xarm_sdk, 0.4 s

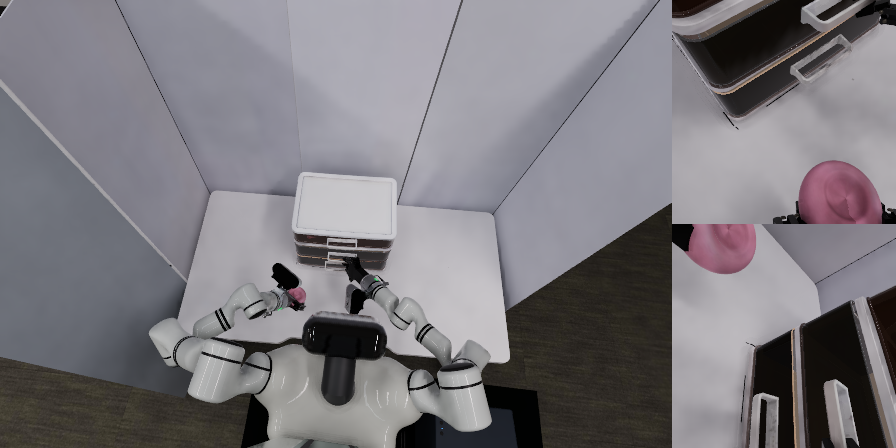R 428 3 160, 66 54 -52, 61 2 79, 12. L 285 165 138, 34 -22 -92, -55 -84 0, 55. Camera -93 18 1453, 46 2 -89, 10 -99 2
right.set_servo_cartesian([427.8, 3.0, 160.1, 123.5, -18.4, 117.2])
right.set_gripper_position(168)
left.set_servo_cartesian([285.1, 164.9, 137.6, 179.9, -23.8, -33.4])
left.set_gripper_position(747)

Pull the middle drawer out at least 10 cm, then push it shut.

right.set_servo_cartesian([434.0, 3.2, 160.2, 123.5, -18.4, 117.1])
right.set_gripper_position(423)
left.set_servo_cartesian([285.1, 164.9, 137.7, 179.9, -23.8, -33.3])
left.set_gripper_position(720)
